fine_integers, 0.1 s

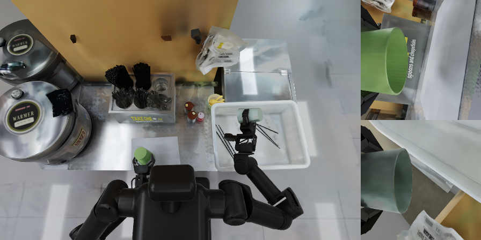R 450 -419 269, 95 -28 -16, 30 61 74, 88. L 235 192 122, 98 2 -21, -6 98 -20, 91. Camera 69 -36 1334, 30 1 -95, 1 -100 -1
44979,-41932,26905,9346,14793,4078,8831,23513,19242,12240,-1997,17773,-1301,9121

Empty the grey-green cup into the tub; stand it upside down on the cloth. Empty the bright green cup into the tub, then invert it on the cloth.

45813,-30080,26159,6881,16479,5312,6418,23513,19242,12239,-1990,17775,-1302,6400
